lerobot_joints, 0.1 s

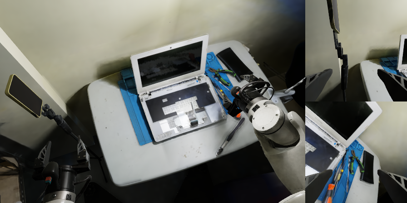R joints -120 -56 109 -123 -16 36 27, 397 -378 152, 78 -9 -61, 37 -73 58, 82. L joints 137 -79 -95 -136 -11 14 -1, 352 208 196, 95 -12 -28, -12 -99 2, 82. Camera 116 6 860, 40 -12 -91, -28 -96 0
{"right_j1.pos": -120.0, "right_j2.pos": -56.3, "right_j3.pos": 108.6, "right_j4.pos": -122.7, "right_j5.pos": -15.5, "right_j6.pos": 36.3, "right_j7.pos": 26.8, "right_grip.pos": 100, "left_j1.pos": 136.9, "left_j2.pos": -78.9, "left_j3.pos": -94.8, "left_j4.pos": -135.8, "left_j5.pos": -10.8, "left_j6.pos": 14.0, "left_j7.pos": -1.4, "left_grip.pos": 100}

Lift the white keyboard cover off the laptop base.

{"right_j1.pos": -124.3, "right_j2.pos": -53.0, "right_j3.pos": 100.9, "right_j4.pos": -125.4, "right_j5.pos": -16.9, "right_j6.pos": 35.5, "right_j7.pos": 15.0, "right_grip.pos": 100, "left_j1.pos": 136.9, "left_j2.pos": -78.9, "left_j3.pos": -94.8, "left_j4.pos": -135.8, "left_j5.pos": -10.8, "left_j6.pos": 14.0, "left_j7.pos": -1.4, "left_grip.pos": 100}
